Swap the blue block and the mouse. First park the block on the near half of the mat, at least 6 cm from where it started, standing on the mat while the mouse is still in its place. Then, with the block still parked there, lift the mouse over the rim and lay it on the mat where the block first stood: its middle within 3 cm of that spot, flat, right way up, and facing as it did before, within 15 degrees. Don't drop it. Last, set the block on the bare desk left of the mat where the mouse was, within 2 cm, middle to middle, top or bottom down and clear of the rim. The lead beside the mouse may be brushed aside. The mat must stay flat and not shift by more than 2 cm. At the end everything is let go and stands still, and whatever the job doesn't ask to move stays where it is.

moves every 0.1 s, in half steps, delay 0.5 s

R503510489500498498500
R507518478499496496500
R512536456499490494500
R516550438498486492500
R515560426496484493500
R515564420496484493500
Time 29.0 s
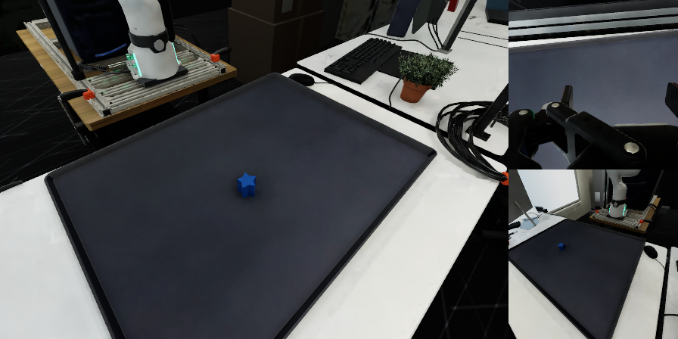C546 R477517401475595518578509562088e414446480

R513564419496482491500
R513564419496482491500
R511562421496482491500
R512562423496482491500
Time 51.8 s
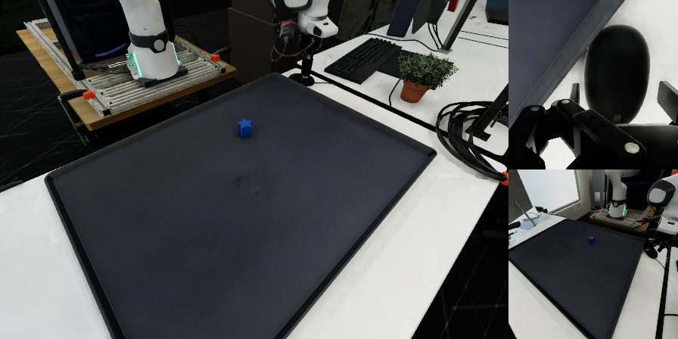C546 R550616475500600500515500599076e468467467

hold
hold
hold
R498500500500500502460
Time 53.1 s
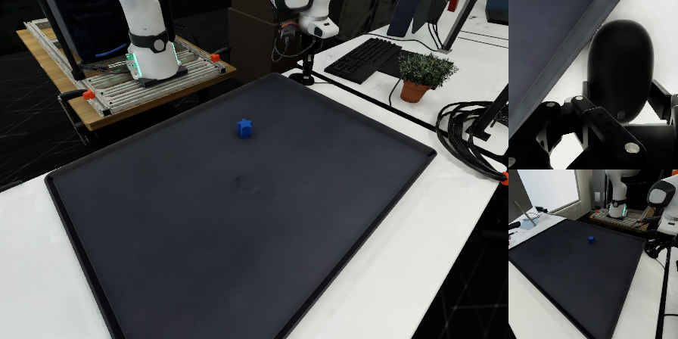C546 R552615475500600500515500599058e468467467

hold
R499488502
R499476502
R500446502
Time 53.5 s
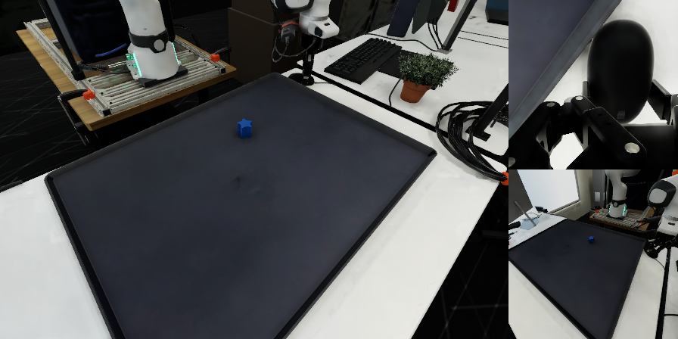C546 R551615475500600500515500599058e468467467

R502418501
R496400483
R488392466
R473412441
R460436421
R449462412
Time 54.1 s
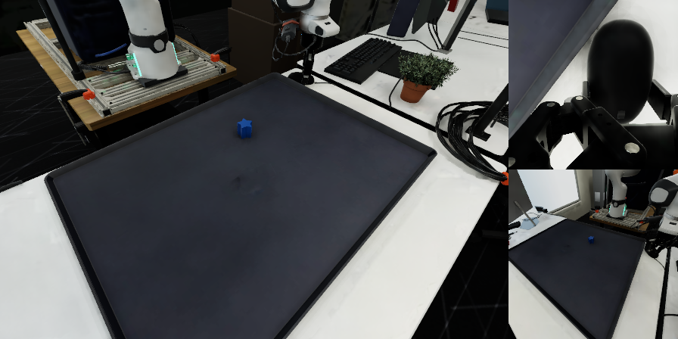C546 R552614475499600500515500599058e467466467

R447478408
R447486410
R451488411
R453486411501496496490
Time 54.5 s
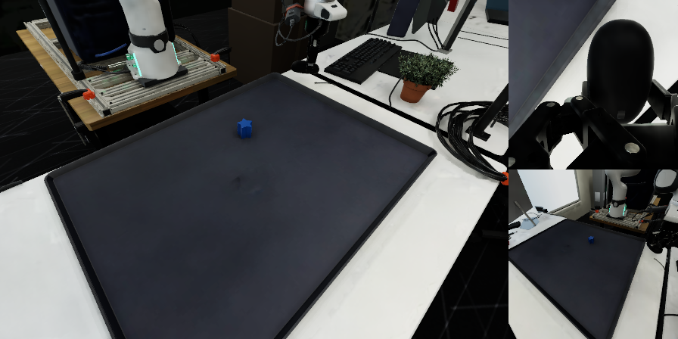C546 R552602471499600500516500599058e461461467

R455486410501496494490
R457484408501496494490
R457484408498498492490
R459486409498498492490
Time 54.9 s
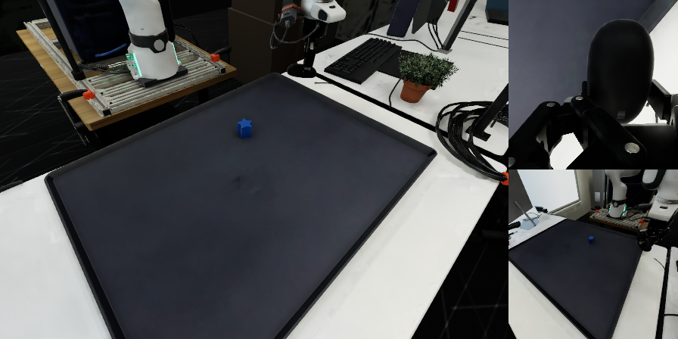C546 R546600456498600500516500599058e456459464

R459486409498498492490
R462486411498498492490
R463486408498498492490
R463486408498498492490
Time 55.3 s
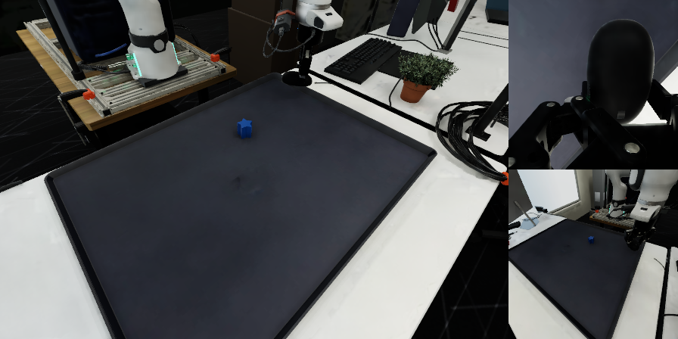C546 R540600442497600501516500599058e453458460

R463486408498498492490
R467486407498498492490
R469486407498498492490
R473486406498498492490
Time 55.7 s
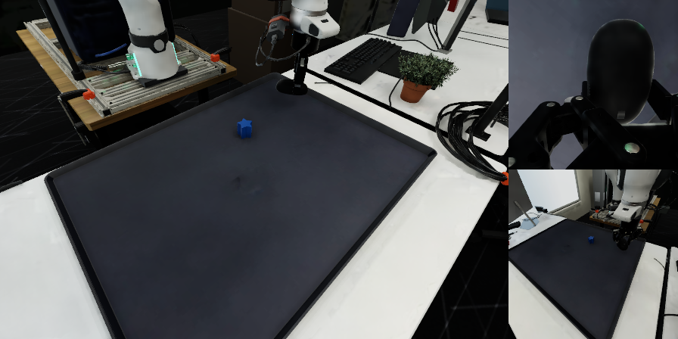C546 R535600430497600501516500599058e451458457

R472488404500496492490
R472492404500496492490
R472496404501498494490
R474498403
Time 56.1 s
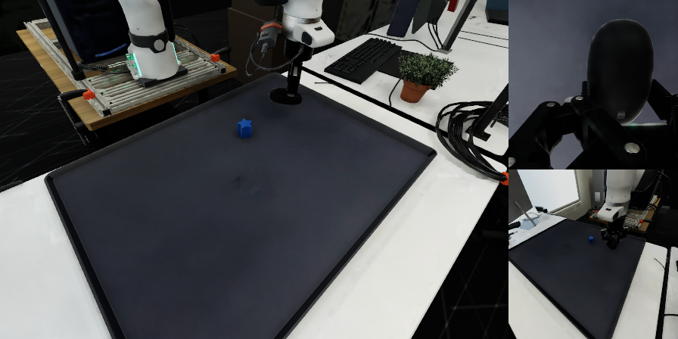C546 R529601417496600501516500599058e449458454

R474500403
R474498403
R472498404
R472498404
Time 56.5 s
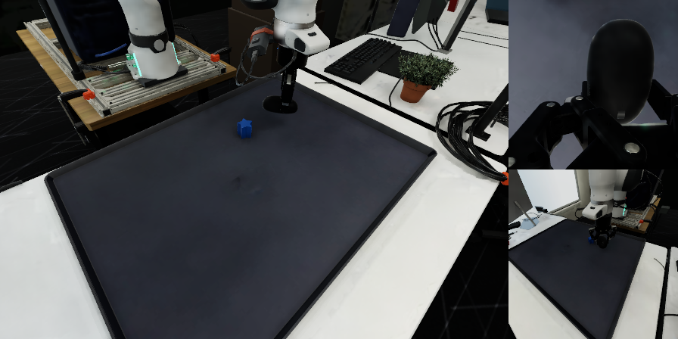C546 R524599404498600500516500599058e447458451

R472498404
R474498401
R474500401
R474500401
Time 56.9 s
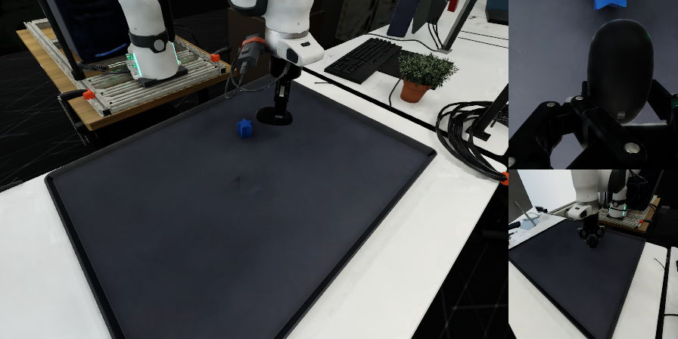C546 R519600390499600500516500599058e446460446

R474500401
R474500401
R473500399
R473504399
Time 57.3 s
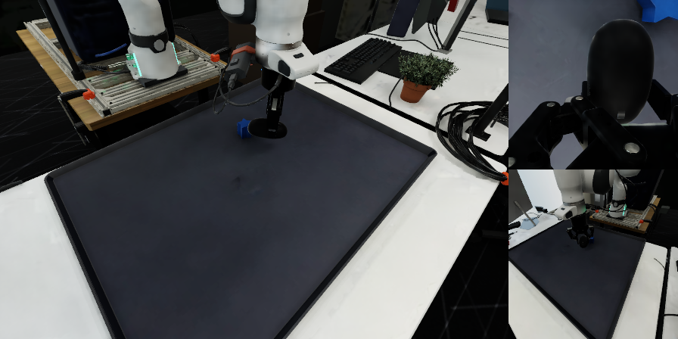C546 R513600375499600500516500599058e445463440

R473508399
R477522405
R481530414
R488530433
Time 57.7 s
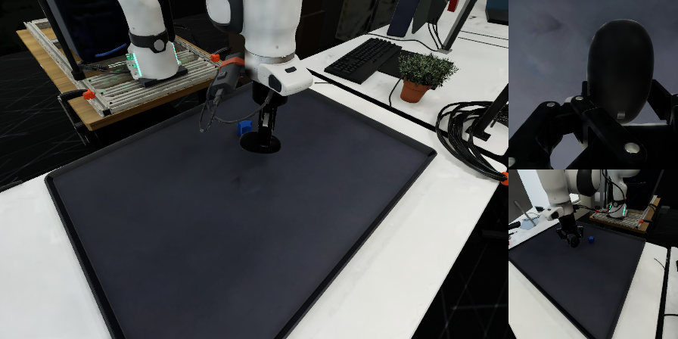C546 R509600364499600500516500599058e444466435

R494534450
R500534465
R502532473
R502528475
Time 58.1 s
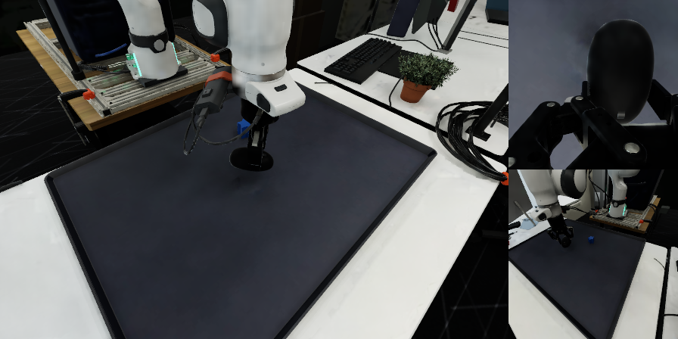C546 R503602351499600500516500599058e444470429

R500522475497496497490
R500516475497496495490
R501514477495496495490
R501514477495498495490
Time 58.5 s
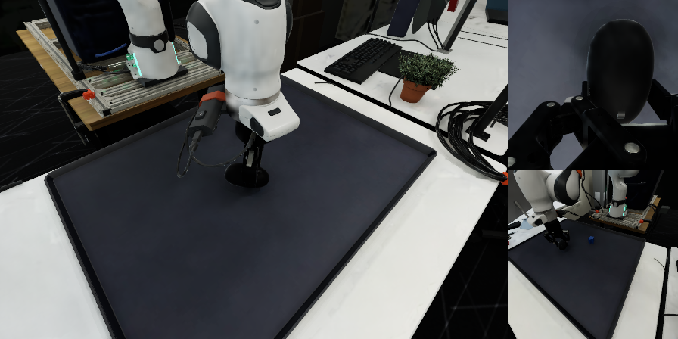C546 R502608345498600501516499599058e445475424

R503514479495498495490
R503512479495498495490
R503508479495498495490
R503502479495498495490
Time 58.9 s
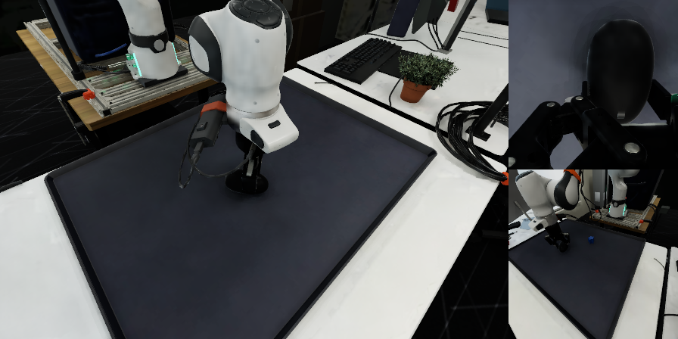C546 R501612344498600503516498599058e446478422

R503502479495498495490
R502502481495498495490
R502502481495498495490
R502502483495498495490
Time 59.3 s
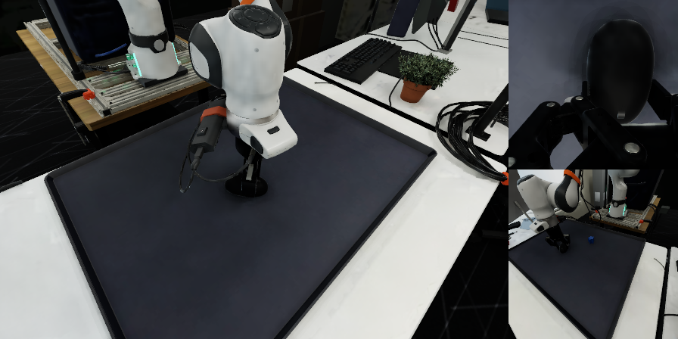C546 R501614344498600503516497599058e446480421

R501500487
R501500494
hold
hold
hold
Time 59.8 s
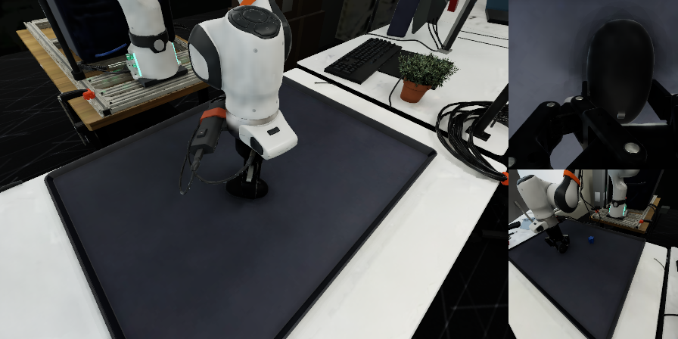C546 R502614343499600502515498599058e446480421

hold
R500500500500500500524
R500500500500500500524
R500500500500500500524
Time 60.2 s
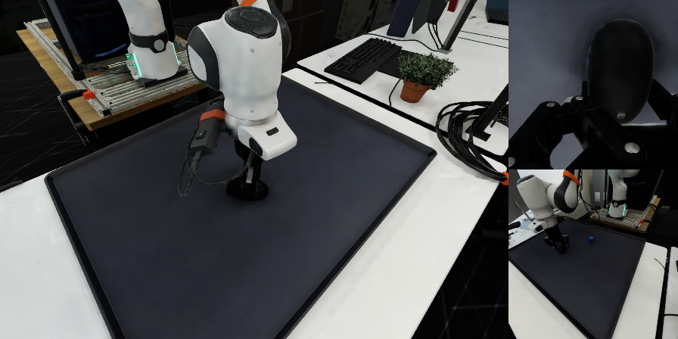C546 R502614342500600501515499599058e446480421

R499500502500500500518
R501500504500500500508
hold
R501500504
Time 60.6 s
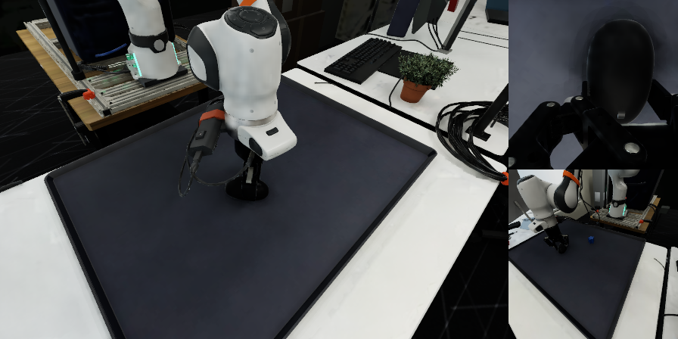C546 R502614342500600501515499599062e446480421

R501500504
R499500504
R501500504
R501500504
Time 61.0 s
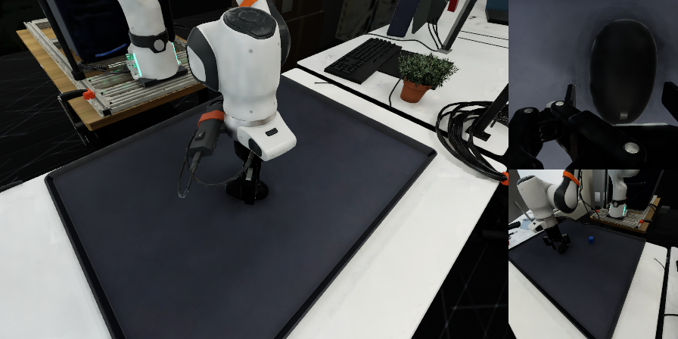C546 R502614341500600500515500599083e446479421

R501500504
R499484504
R499470504
R499440504
R499414506
R495394520
R490388535502504501500
R486396559505508503500
R480408579505512503500
R478428596505516503500
R477442609503520503500
R475456617503520503500
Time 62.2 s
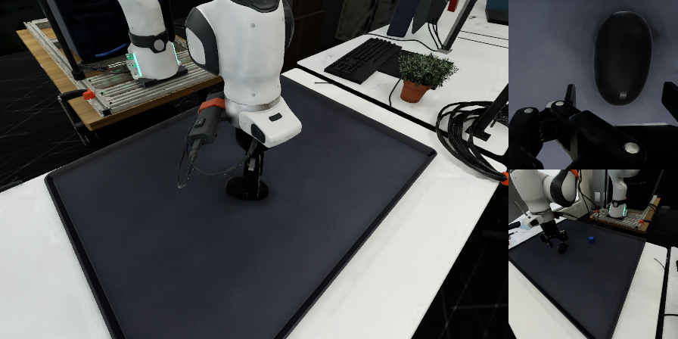C546 R503603340501600498515501599083e444475425

R476466619501522504500
R475472617500522502500
R476478613498522500500
R476482611498522500500
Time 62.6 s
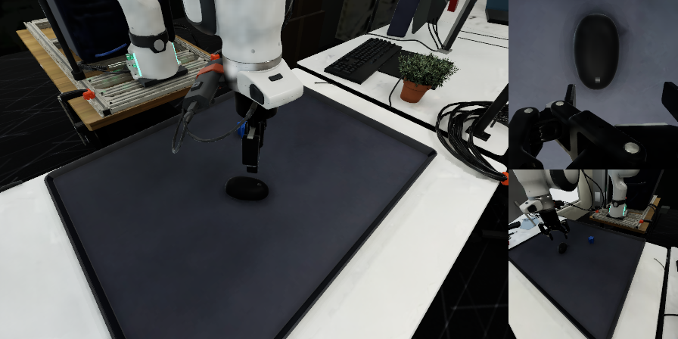C546 R503594347502600499518500598083e441467431

R476484611498520500500
R478488611498520500500
R480490602498518500500
R482490579496514499500
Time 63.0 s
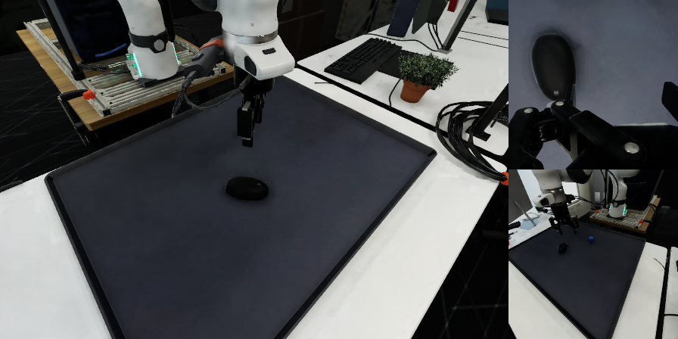C546 R501590363500600501526499596083e439460440

R485496565496510499500
R486500553496508499500
R489504548498506500500
R492504541498506500500
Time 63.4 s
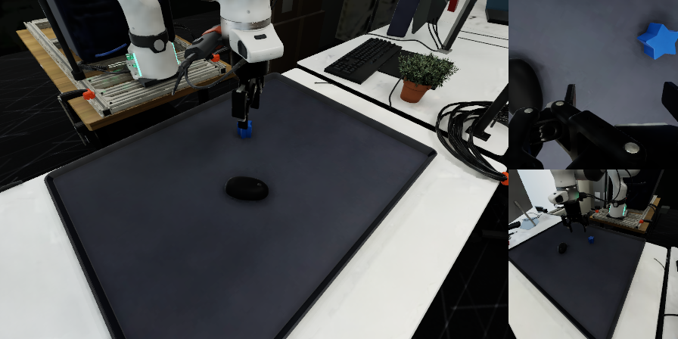C546 R499591377500600502534498594083e436455449

R494502534
R496502526498506499500
R497502519
R496504516
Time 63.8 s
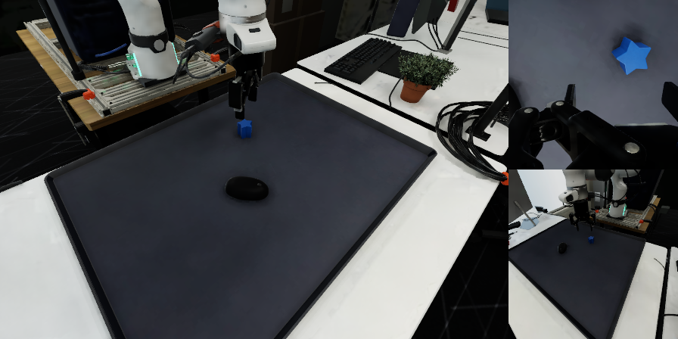C546 R497592387500600501536499593083e434453454

R498506515
R499506515
R501504512
R502500508
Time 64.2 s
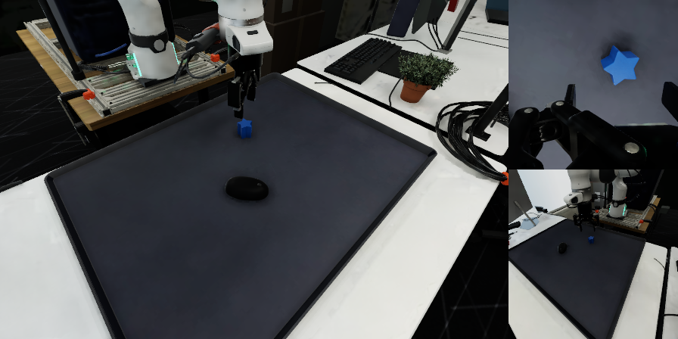C546 R497594391500600501537499593083e434452455

R503498505
R505496503
R505496503
R505496503
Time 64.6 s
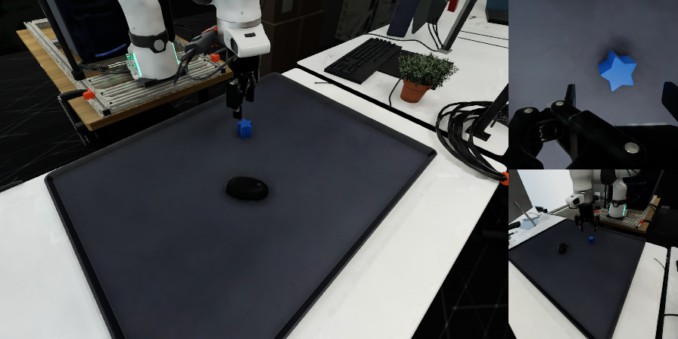C546 R496596392500600501537499593083e434452455

R503496503
R500496502
hold
hold
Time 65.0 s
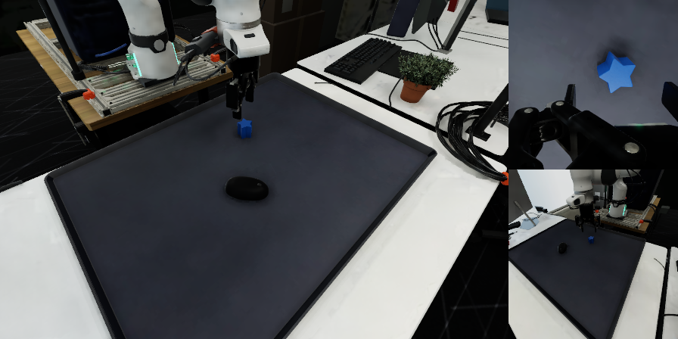C546 R496596393500600501537499593083e434452455

R496498501
R496498501
R498498500
hold
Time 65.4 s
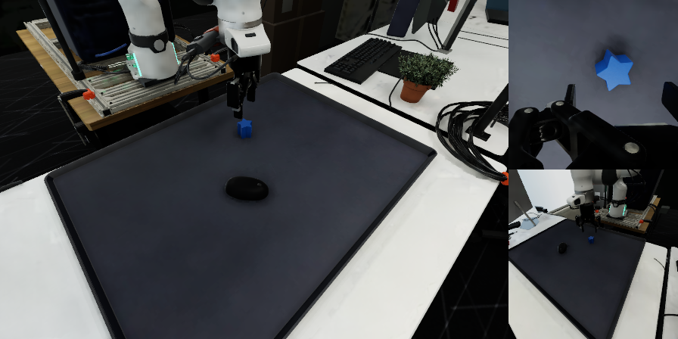C546 R497596393501600501539499592083e434452455

hold
hold
hold
hold
R500520500500500500490
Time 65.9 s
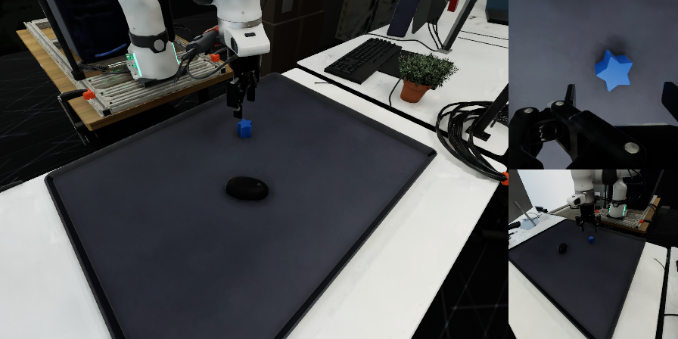C546 R497596393501600500539499592083e434452455

R502540501500500500490
R502540500500500500492
R504550499
R505552497
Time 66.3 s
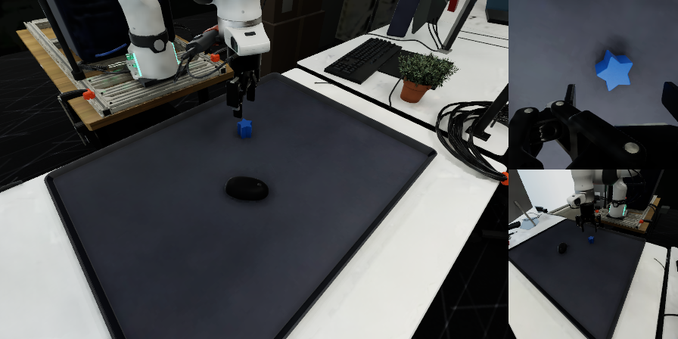C546 R496596393501600500539500592083e434452455

R505552497
R505542495
R503538495
R502534493
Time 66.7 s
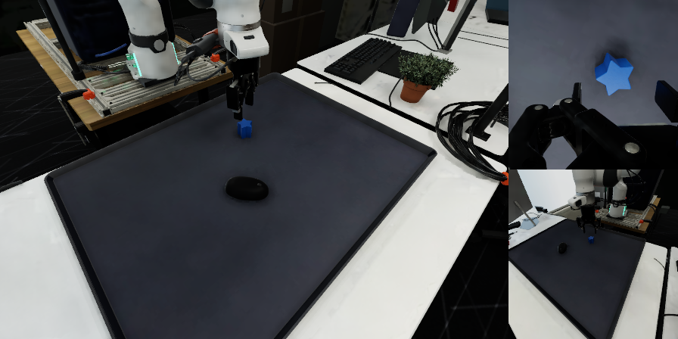C546 R496599394501600500539500592072e435453454

R502532491
R502534491
R502534491
R502534491500502502500
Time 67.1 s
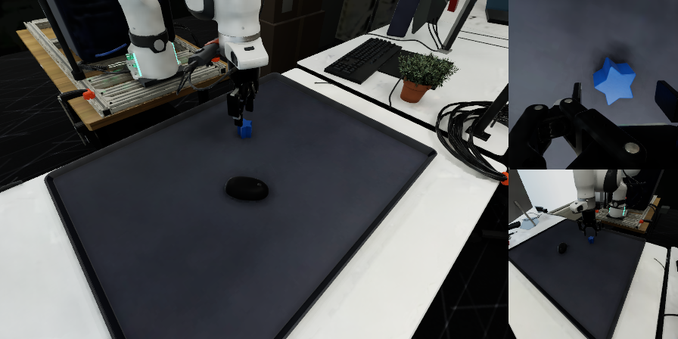C546 R496604394501600500539500592072e437454451

R502530491
R502524491
R503518489
R503514487
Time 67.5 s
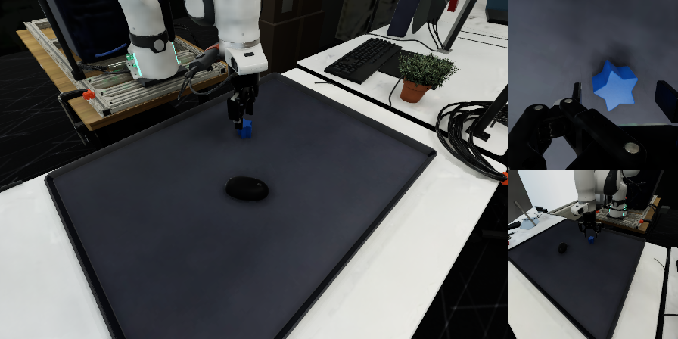C546 R496607395501600500539500592072e438456449

R503512487
R503512487
R503512489
R504510491
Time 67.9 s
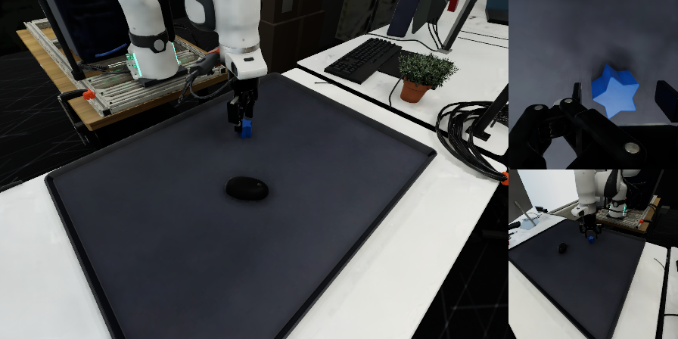C546 R496609395500600500539500592072e439457447

R503508495
R501504498
hold
hold
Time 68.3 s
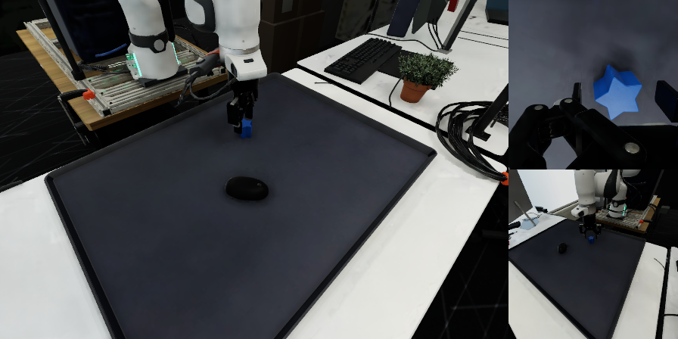C546 R496610394500600500539500592072e440457447

R500496502
R499496502
R499496502
R498496500
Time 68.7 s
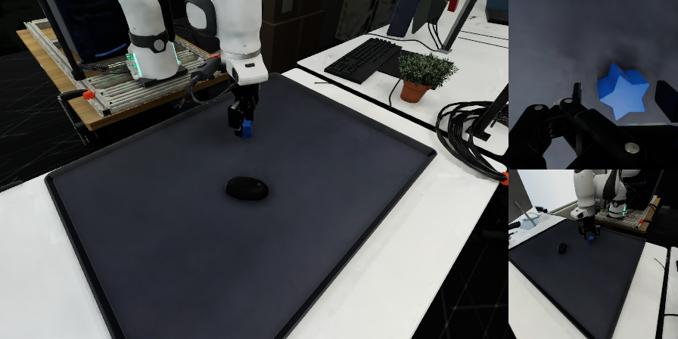C546 R496611393500600500540500592072e441458446

R498496500
R498496500
R498496500
R498496500
R498496500
R498496500
R499498502
R497498503
R497500503
R497500503
R497500503500500500460
R497500503500500500460
R497500503500500500460
